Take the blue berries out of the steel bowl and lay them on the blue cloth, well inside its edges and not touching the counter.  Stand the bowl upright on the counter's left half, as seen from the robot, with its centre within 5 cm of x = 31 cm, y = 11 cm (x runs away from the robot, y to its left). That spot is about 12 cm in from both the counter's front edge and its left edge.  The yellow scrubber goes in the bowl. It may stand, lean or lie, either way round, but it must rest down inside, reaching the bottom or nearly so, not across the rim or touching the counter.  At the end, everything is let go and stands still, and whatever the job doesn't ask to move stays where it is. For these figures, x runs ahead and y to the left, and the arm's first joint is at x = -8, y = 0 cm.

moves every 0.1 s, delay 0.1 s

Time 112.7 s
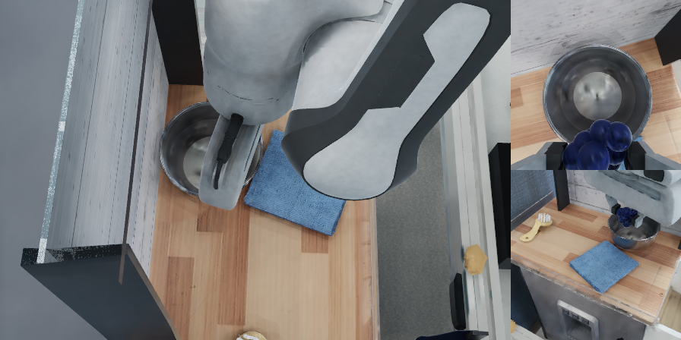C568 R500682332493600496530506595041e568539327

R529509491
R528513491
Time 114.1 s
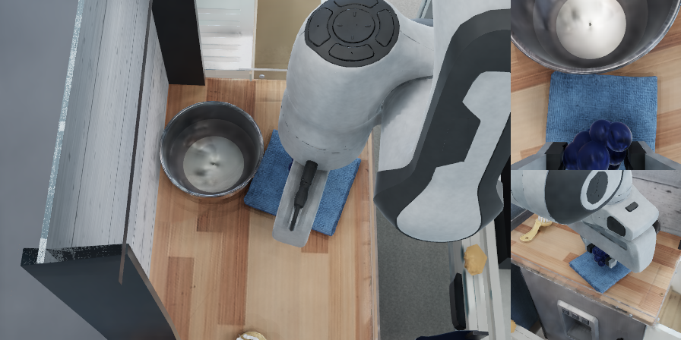C568 R515696327495600497530505595041e557545328

R499502501
hold
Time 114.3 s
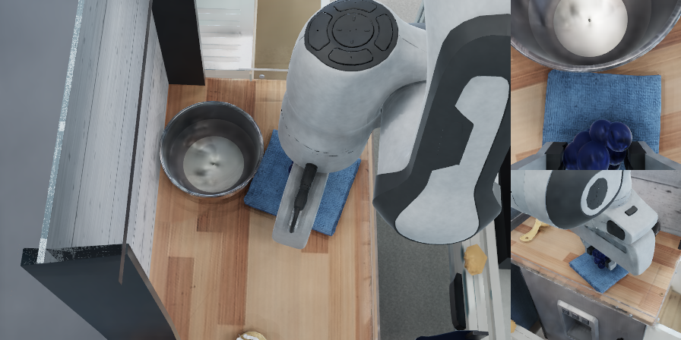C568 R515697327495600497530505595041e556546328

hold
hold
R500500501501500499514
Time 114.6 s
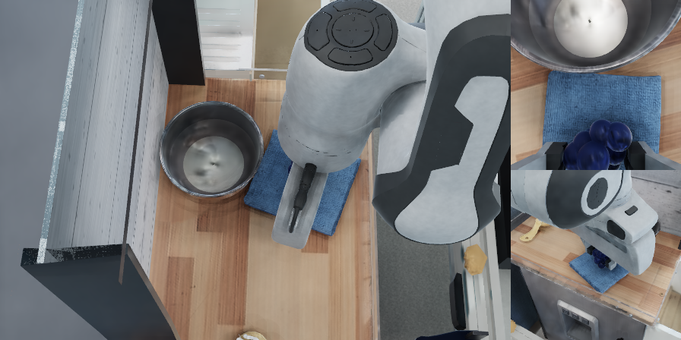C568 R515697327495600497530505595041e556546328

R500499500501500499512
R499499499500500500508
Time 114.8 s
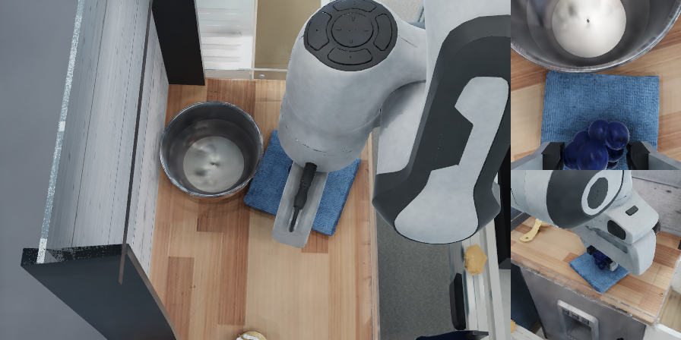C568 R515697327496600497530504595055e556546327

hold
R501488498
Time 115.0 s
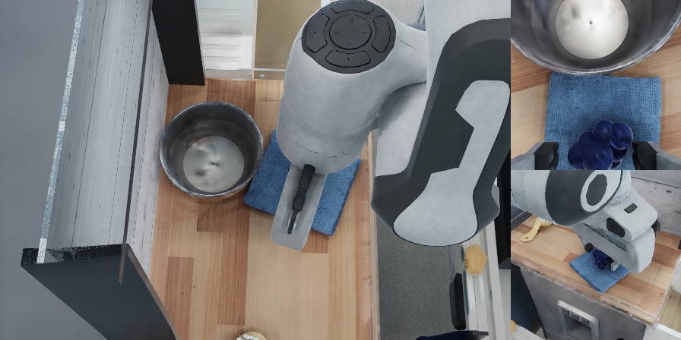C568 R515696327495600497530504595053e557545327

R501475493500498500500
R499472480501494503500
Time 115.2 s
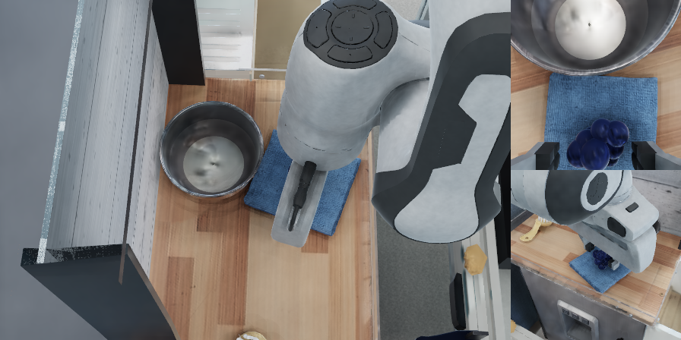C568 R515694327495600497530504595053e560544327

R498480472502491505500
R499492471501492505500
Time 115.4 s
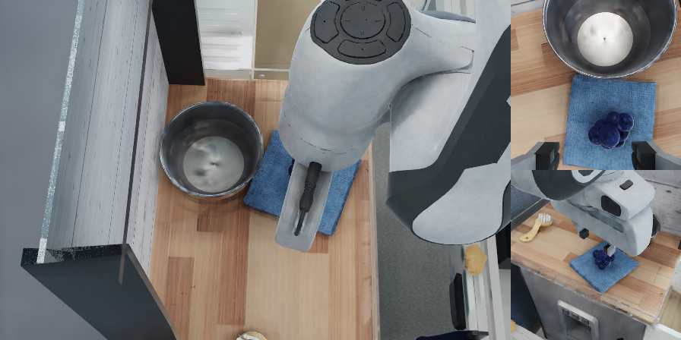C568 R514687321491600498522504598053e567540323

R497494473501492506508
R495493473502489508508
